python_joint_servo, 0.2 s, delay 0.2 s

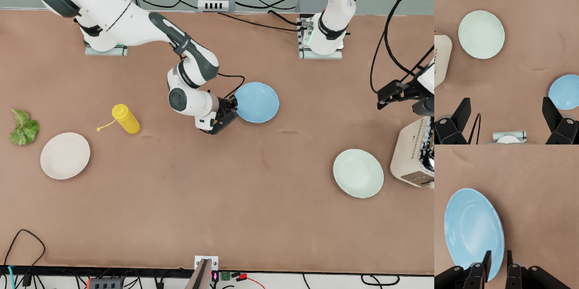R joints 31 44 23 -97 35 145 -12, 385 92 66, -29 53 -80, 39 -70 -60, 24. L joints 1 -1 -3 -97 0 96 2, 555 495 438, 0 -1 -100, -8 -100 0, 88. Camera 868 33 1051, -32 0 -95, -1 100 0
right.servo_j([0.534, 0.769, 0.396, -1.692, 0.604, 2.534, -0.206])
right.gripper.move(0.024)
left.servo_j([0.017, -0.017, -0.054, -1.696, -0.008, 1.684, 0.031])
left.gripper.move(0.088)

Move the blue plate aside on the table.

right.servo_j([0.551, 0.806, 0.395, -1.668, 0.602, 2.553, -0.204])
